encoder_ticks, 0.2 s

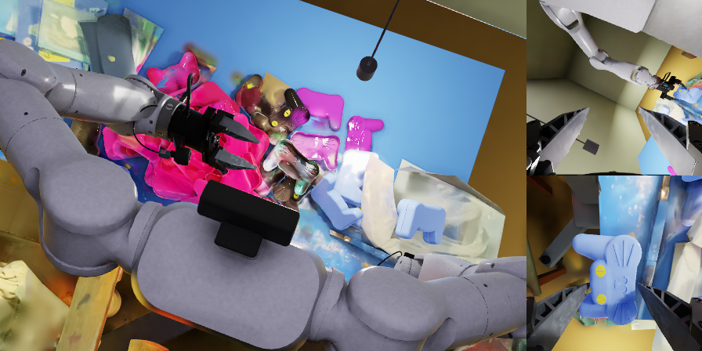R joints -53 -43 -40 -74 27 17 -2, 99 -309 40, -2 1 -100, 100 0 -2, 69. L joints 38 -37 33 -81 56 -39 70, 219 58 381, -3 -99 12, -42 -9 -90, 77. Camera -10 -45 1699, 15 5 -99, 35 -94 0
1445,1556,1597,1208,2356,2241,2028,69,2486,1623,2423,1125,2680,1605,2843,77

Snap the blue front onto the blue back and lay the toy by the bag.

1463,1579,1593,1165,2348,2259,2027,70,2486,1623,2423,1125,2680,1605,2843,78
